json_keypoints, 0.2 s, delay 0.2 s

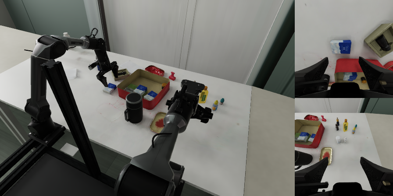R 228 -296 195, 64 0 -76, 0 -100 0, 97. L 397 205 72, 1 -20 -98, 100 -3 2, 93. Camera -285 -358 703, 67 32 -67, 43 -90 0
{"right": {"points": [150.6, -295.7, 286.5, 227.8, -237.4, 194.7, 228.1, -354.0, 194.9]}, "left": {"points": [395.9, 229.3, 190.0, 453.6, 203.1, 73.6, 341.0, 206.7, 71.4]}}

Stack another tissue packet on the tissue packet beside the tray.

{"right": {"points": [150.7, -295.7, 286.6, 227.9, -237.6, 194.7, 228.1, -354.1, 195.0]}, "left": {"points": [416.0, 133.5, 239.5, 480.0, 90.6, 131.5, 367.5, 97.4, 121.3]}}
